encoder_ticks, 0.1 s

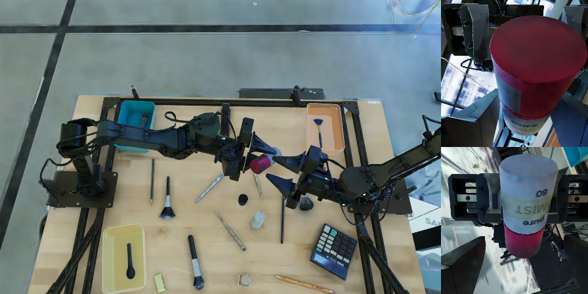R joints 25 61 34 28 43 112, -26 -105 317, 34 94 0, -36 13 -92, 63. L joints 8 103 71 29 20 69, 14 -96 303, -21 -98 -5, -36 13 -92, 37. Camera -297 22 1046, 41 1 -91, 2 -100 0
2334,2745,2436,2371,2542,3318,63,2142,3219,2851,2381,2272,2838,37

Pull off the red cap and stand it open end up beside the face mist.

2302,2779,2454,2391,2510,3315,63,2142,3219,2851,2381,2272,2838,0
